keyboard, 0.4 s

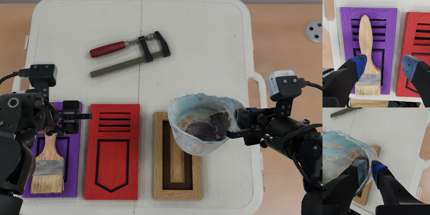R 143 665 229, -45 69 56, 89 39 24, 6. L -206 734 239, 0 97 26, 100 0 1, 47. Camera 832, 0 94 34, 100 0 0

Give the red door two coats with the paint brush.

R> x6 L> a13 f8 w5 k1 z5
